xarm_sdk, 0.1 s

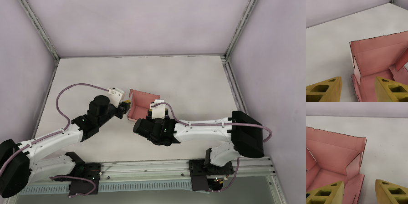R 230 -67 171, 91 -5 -41, -3 -100 5, 33. L 284 87 181, 76 -51 -40, -55 -83 -1, 34. Camera -179 -23 900, 53 -3 -85, -4 -100 1
right.set_servo_cartesian([230.4, -67.5, 170.6, 172.8, -65.6, 5.1])
right.set_gripper_position(302)
left.set_servo_cartesian([284.5, 87.4, 180.6, -179.1, -66.4, -34.5])
left.set_gripper_position(309)

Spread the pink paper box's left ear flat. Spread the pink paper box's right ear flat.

right.set_servo_cartesian([232.6, -62.4, 174.3, 178.0, -66.3, 0.3])
right.set_gripper_position(308)
left.set_servo_cartesian([283.4, 87.4, 177.8, -178.9, -65.8, -35.0])
left.set_gripper_position(315)
